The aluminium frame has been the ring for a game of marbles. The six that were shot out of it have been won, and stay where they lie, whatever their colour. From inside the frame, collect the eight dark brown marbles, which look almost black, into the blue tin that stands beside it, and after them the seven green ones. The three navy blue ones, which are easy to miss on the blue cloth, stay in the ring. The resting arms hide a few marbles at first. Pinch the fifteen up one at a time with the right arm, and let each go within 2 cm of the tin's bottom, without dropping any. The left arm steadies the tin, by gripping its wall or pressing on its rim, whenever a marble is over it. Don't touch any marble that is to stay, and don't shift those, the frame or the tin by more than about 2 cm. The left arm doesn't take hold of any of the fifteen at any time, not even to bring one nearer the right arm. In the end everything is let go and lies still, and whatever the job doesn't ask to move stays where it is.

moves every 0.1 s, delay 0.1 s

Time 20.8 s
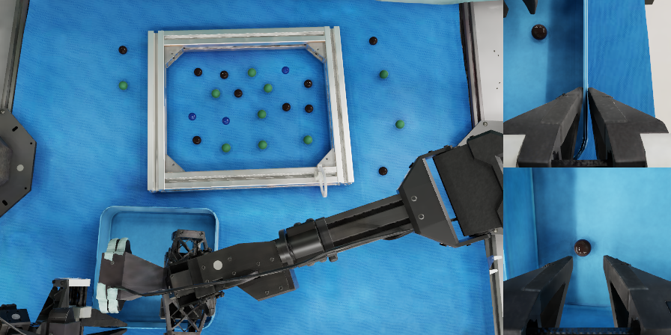C578 R473685243470595489502512599023 L455685224573569498499499400003

R505478545502502498500
R506481544502503498506
R506484544503503497506
R507486544503503497500
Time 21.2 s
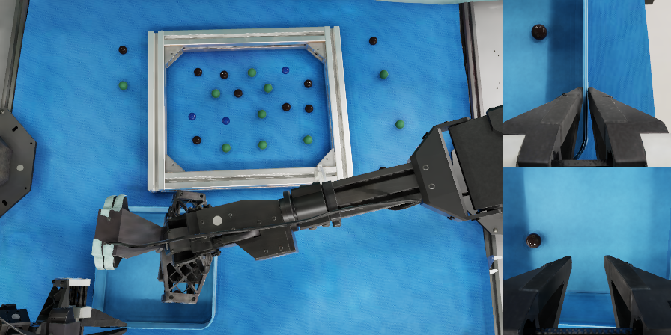C578 R474680257473596492505509599027 L455685224573569498499499400003

R507488545503503497500
R507490545504502498500
R507493545504502498500
R507495545504503497500
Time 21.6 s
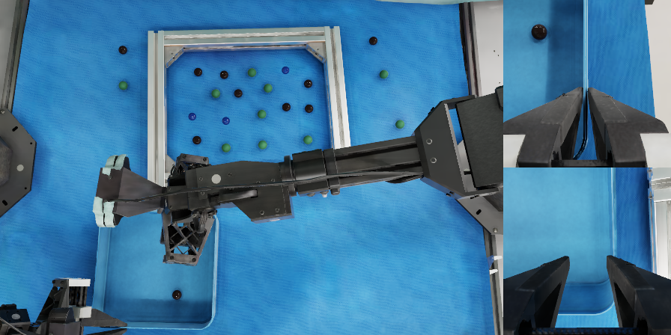C578 R476679273478597498507504600028 L455685224573569498499499400003

R508497545504503497500
R508499545503503497500
R508502544503502497500
R508505543503502498500
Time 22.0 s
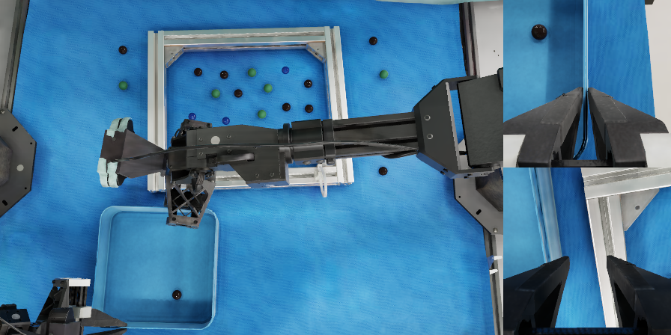C578 R478680287481598502510500600028 L455685224573569499499499400003

R508509540503502498500
R507507528
R506509523
R506512520
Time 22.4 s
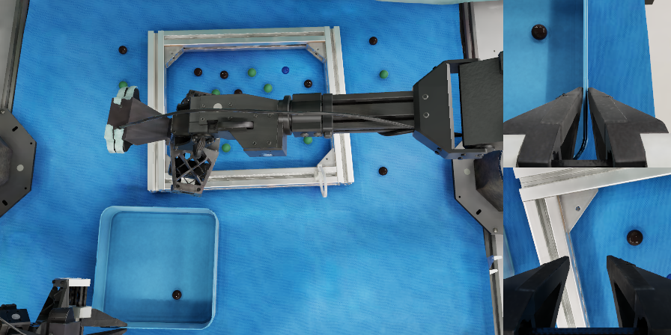C578 R479682295482598504511498599028 L455685224573569499499499400003

R506513520
R506513519500502498500
R506511513
R506512510
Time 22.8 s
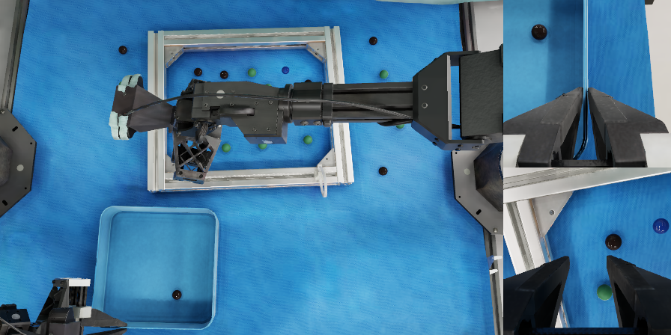C578 R479684300481598504512498599028 L455685224573569498499499400003

R505512510
R506513510
R506514511
R507514511
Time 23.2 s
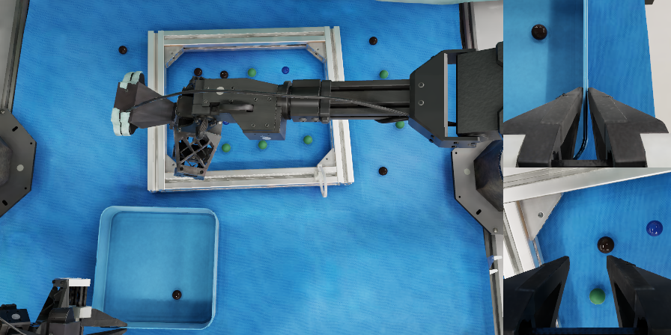C578 R479686302481598505511498599028 L455685224573569499499499400003

R506513511
R506510508
R506509506
R506508504
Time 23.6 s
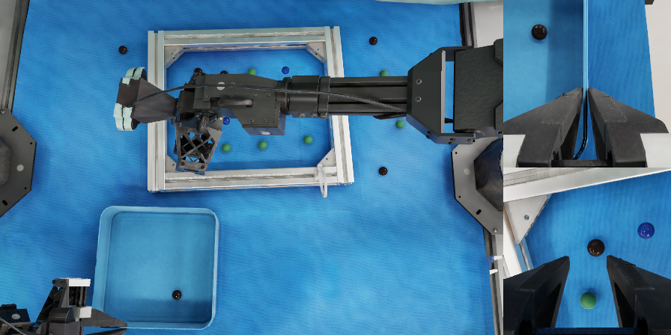C578 R480688304481598505512498599028 L455685224573569499499499400003

R506507503
R506508503
R506507503
R504506504
R502503503
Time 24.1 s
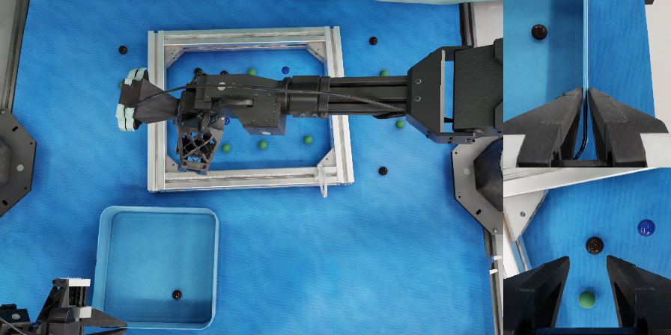C578 R481689304483598504512498599028 L455685224573569499499499400003

R501502501
hold
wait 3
R499507500
R498511502
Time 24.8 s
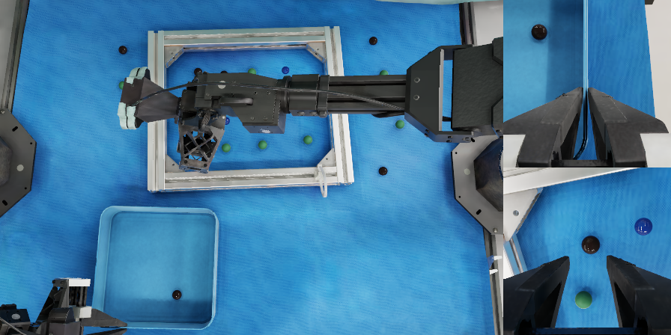C578 R481690305483598504512498599028 L455685224573569498499499400003

R499512501
R499510502
R499509502
R499509502
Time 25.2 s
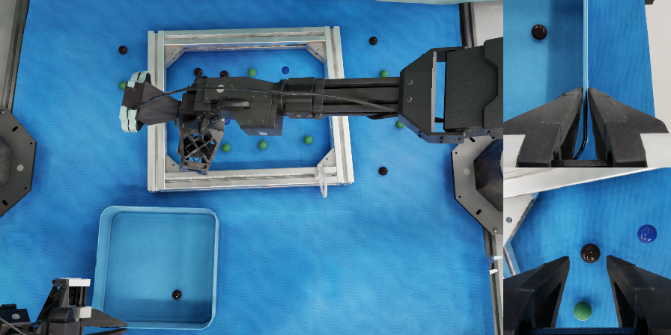C578 R480694305483598504512498599028 L455685224573569498499499400003

R498507501
R499508501
R498508501
R498506501
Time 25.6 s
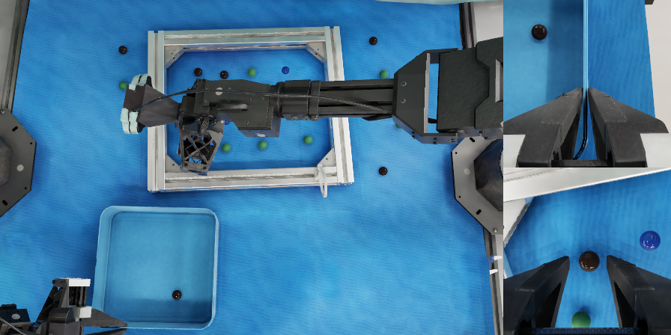C578 R480697305483599504512498599028 L455685224573569498499499400003

R498503501
hold
R498498502
R498498501
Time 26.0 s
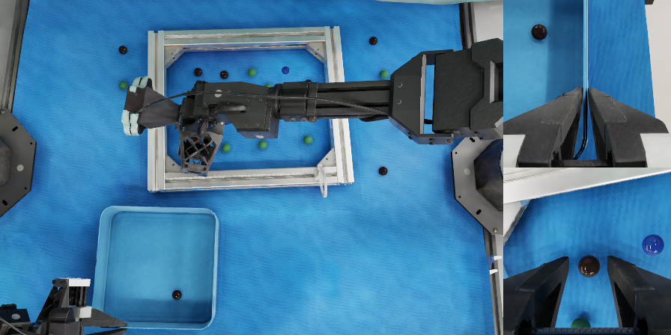C578 R480698305483599504512498599028 L455685224573569498499499400003

R498498501
R498498501
R498498501
R498498501
R498499501
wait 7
R500499499499499500479
R501500499499499500479
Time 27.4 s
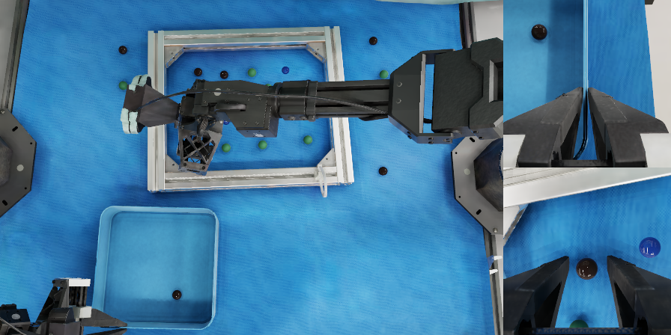C578 R480698305483598504512498599016 L455685224573569498499499400003

R500500499500500500490
R500500500500500500494
R501500500500500500494
R500499500500500500494
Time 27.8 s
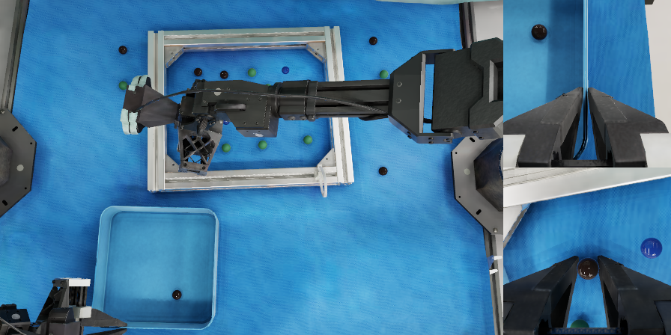C578 R480698305483598504511498599014 L455685224573569498499499400003

R500492500
R500485500
R499473497
R497462495
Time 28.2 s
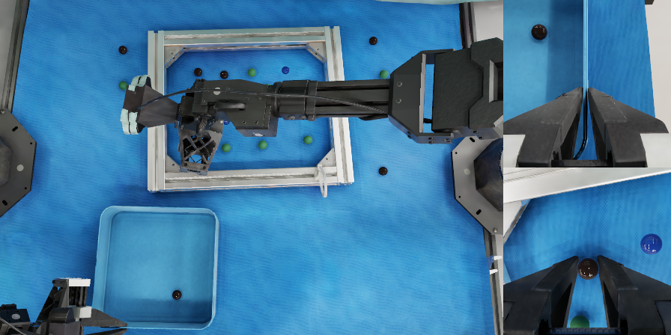C578 R481696305486599503512498599014 L455685224573569498499499400003

R494452488
R493448482500500503490
R494461483500499503490
R495475487500499503490
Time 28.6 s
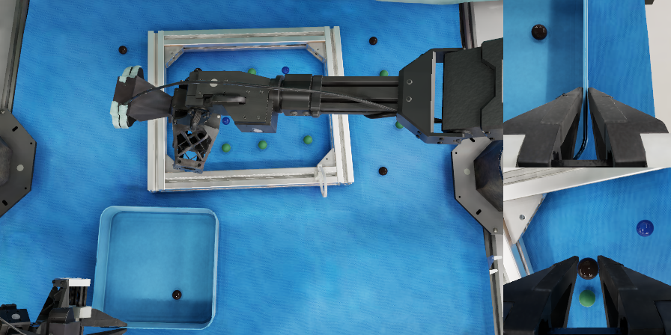C578 R479686302486599503512498599014 L455685224573569498499499400003

R497484494
R497485496
R497486497
R497485498501500503490
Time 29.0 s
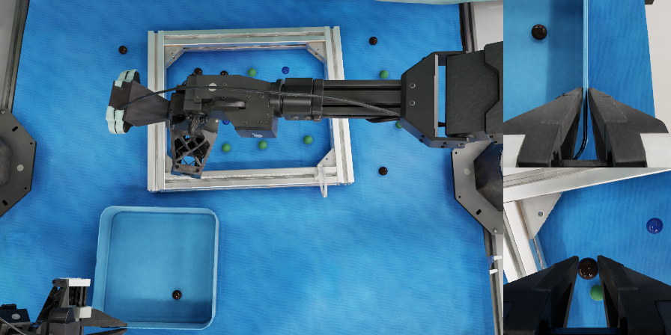C578 R479684302485599503512499599014 L455685224573569498499499400003

R498489498
R499493497
R499498496
hold
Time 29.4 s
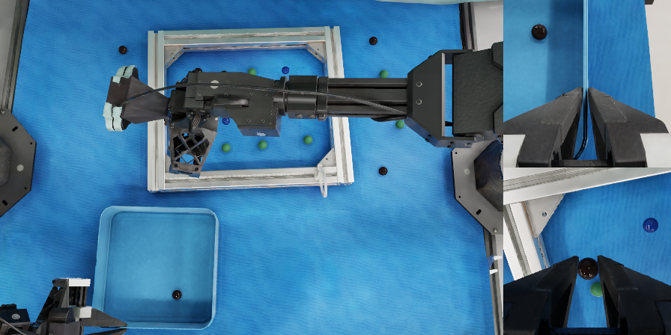C578 R478682301483599504512498599014 L455685224573569498499499400003

hold
hold
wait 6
R496496491
R492492480499499501490
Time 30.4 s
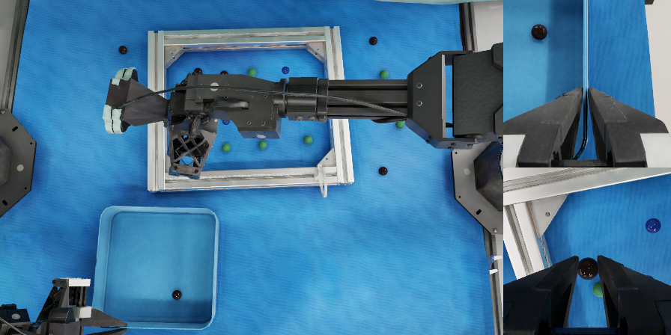C578 R478681301483598504513498599014 L455685224573569498499499400003

R487491469497498503490
R486496463496498503490
R486501462495498504490
R486505462495498504490
